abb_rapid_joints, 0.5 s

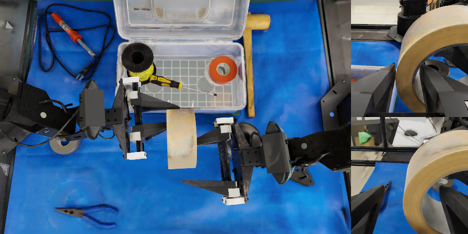R joints 24 7 47 22 -56 -12, -126 -11 200, -9 100 -1, 100 9 -1, 55. L joints -12 5 50 -23 -56 13, -34 12 198, 10 -99 -2, -99 -10 -1, 19. Camera -140 10 678, 21 0 -98, 1 -100 0
T_ROB_R: MoveAbsJ [23.8,6.8,47.0,21.7,-55.5,-11.6], vmax, fine, tool0;
T_ROB_R: g_MoveTo 54.6;
T_ROB_L: MoveAbsJ [-12.4,4.8,50.3,-22.6,-55.9,12.8], vmax, fine, tool0;
T_ROB_L: g_MoveTo 18.7;

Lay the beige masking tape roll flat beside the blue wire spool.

T_ROB_R: MoveAbsJ [23.5,6.9,47.0,21.8,-55.5,-11.7], vmax, fine, tool0;
T_ROB_R: g_MoveTo 0.0;
T_ROB_L: MoveAbsJ [-12.6,4.8,50.3,-22.6,-55.9,12.8], vmax, fine, tool0;
T_ROB_L: g_MoveTo 0.0;
